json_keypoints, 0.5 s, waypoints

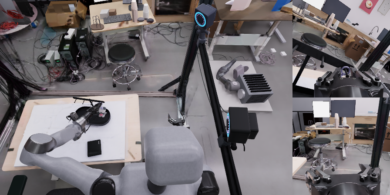R 535 -208 136, 95 15 -27, 16 -99 2, 88. L 621 343 184, 84 -48 -24, -31 -80 51, 23. Camera -107 46 1307, 56 -4 -83, -7 -100 0
{"right": {"points": [420.8, -226.1, 168.3, 526.0, -154.4, 135.0, 543.8, -260.7, 136.8]}, "left": {"points": [520.0, 400.3, 212.5, 614.5, 325.4, 194.7, 627.9, 359.8, 172.7]}}

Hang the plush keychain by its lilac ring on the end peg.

{"left": {"points": [519.1, 399.9, 207.2, 610.3, 316.9, 194.0, 629.7, 366.8, 162.0]}}
